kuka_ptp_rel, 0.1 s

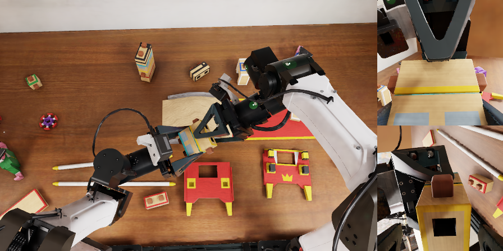R joints 17 100 85 -78 -60 -2, 258 -16 235, -29 82 -50, 12 -49 -86, 66. L joints -23 83 15 73 48 -1, 253 13 215, 34 -94 5, -94 -35 -1, 63. Camera 66 30 793, 36 -1 -93, -3 -100 0

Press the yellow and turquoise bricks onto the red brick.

R: PTP_REL {A1 -0.30, A2 0.09, A3 0.22, A4 -0.44, A5 -0.01, A6 -0.51}
R: GRIP(66.2)
L: PTP_REL {A1 0.02, A2 0.07, A3 0.06, A4 0.02, A5 0.03, A6 0.00}
L: GRIP(22.7)
